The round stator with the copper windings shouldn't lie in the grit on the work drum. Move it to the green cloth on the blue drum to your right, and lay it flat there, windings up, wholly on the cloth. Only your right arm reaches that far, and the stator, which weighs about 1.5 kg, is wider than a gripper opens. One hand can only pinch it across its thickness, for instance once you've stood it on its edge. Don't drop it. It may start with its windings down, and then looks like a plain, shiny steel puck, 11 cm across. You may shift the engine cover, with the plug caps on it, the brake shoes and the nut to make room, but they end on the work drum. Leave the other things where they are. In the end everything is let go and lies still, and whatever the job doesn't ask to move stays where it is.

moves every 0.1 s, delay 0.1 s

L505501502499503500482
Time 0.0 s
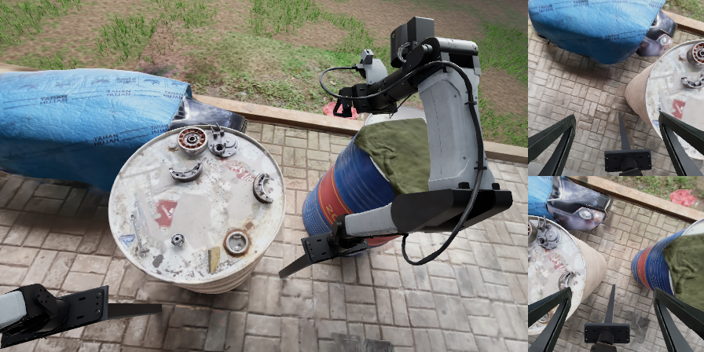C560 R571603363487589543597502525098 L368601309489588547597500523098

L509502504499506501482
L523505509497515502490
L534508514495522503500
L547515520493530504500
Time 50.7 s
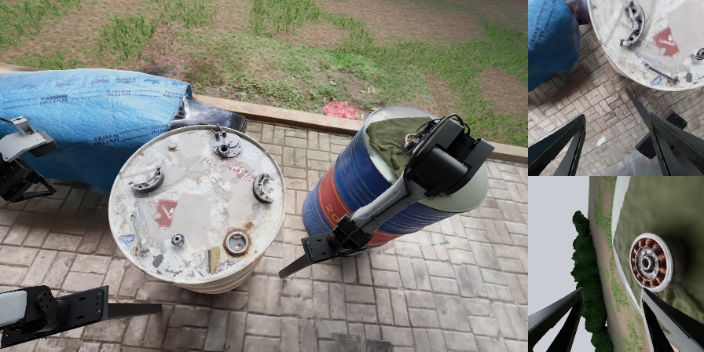C560 R670641384564538567474592472069 L389628309515597519581499441075

R461545461478501522500
R465555465476501524500
R471572471475501525500
R474581474474501526500
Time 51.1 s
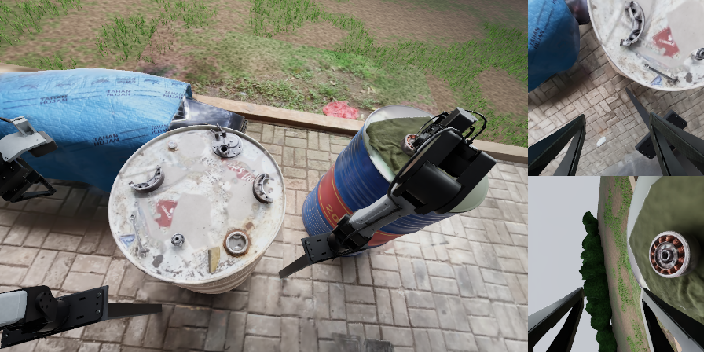C560 R665627379565533568478594475069 L389628309515597519581499441075

R477582477475501525500
R478578478476501524500
R478575479478501522500
R479573479478501522500
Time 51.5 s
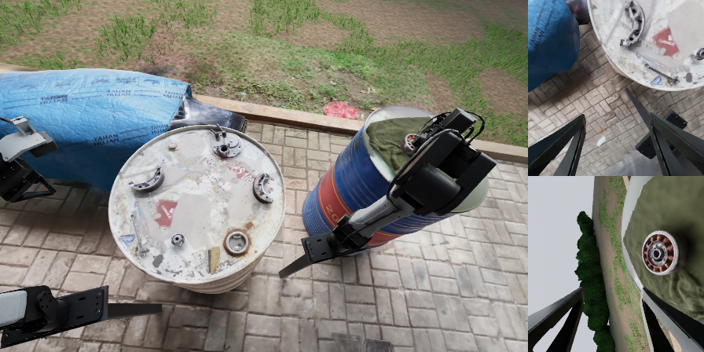C560 R664629378564538567475593472069 L389628309515597519581499441075

R480570480479501521500
R481567480480501520500
R483559481482501518500
R485546482485501515500
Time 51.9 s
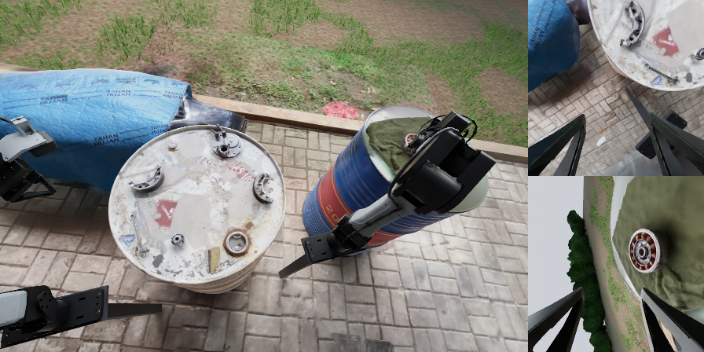C560 R662637377561547564468589466069 L389628309515597519581499441075

R488532485488501511500
R490524488490501509500
R491520490492500507500
R493516492494500506500
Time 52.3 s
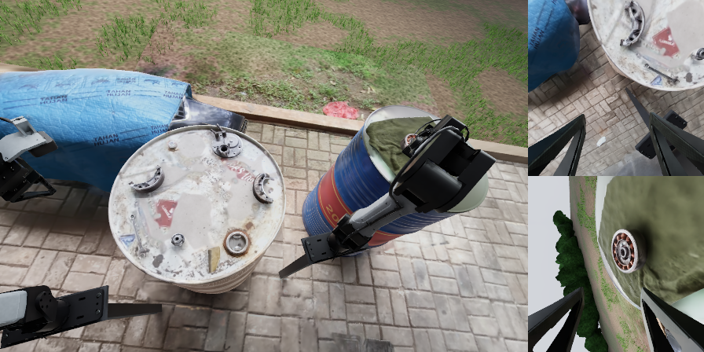C560 R660644375558555560462583460069 L389628309515597519581499441075

R494511494495500504500
R496508496497500503500
R498504498
hold
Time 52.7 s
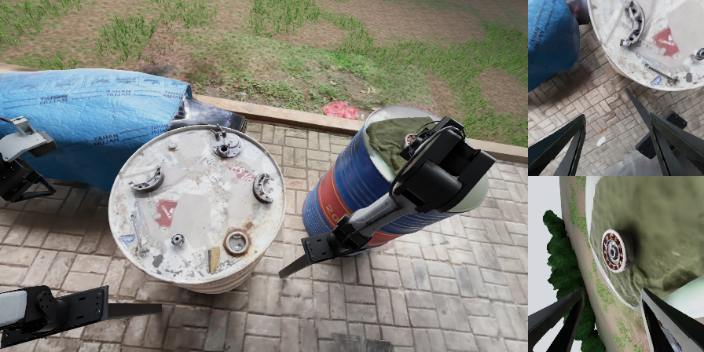C560 R659647373556560557458580457069 L389628309515597519581499441075

hold
hold
hold
hold
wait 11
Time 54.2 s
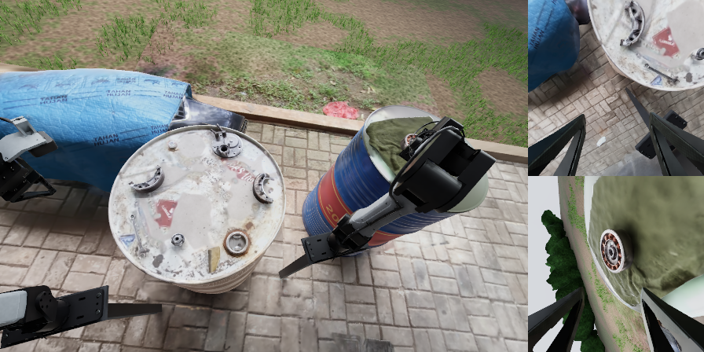C560 R659647373555561557458580456069 L389628309515597519581499441075

hold
hold
hold
hold
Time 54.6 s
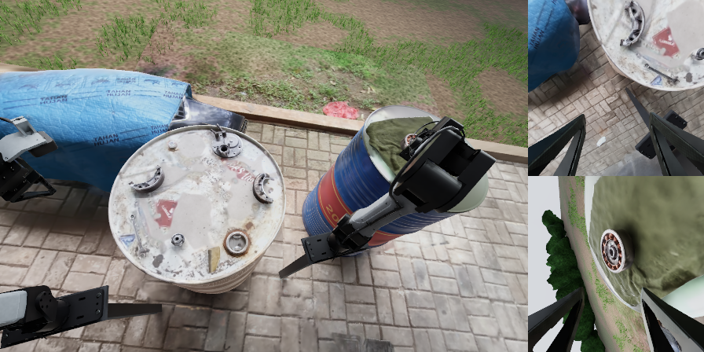C560 R659647373556560557458580456069 L389628309515597519581499441075

done
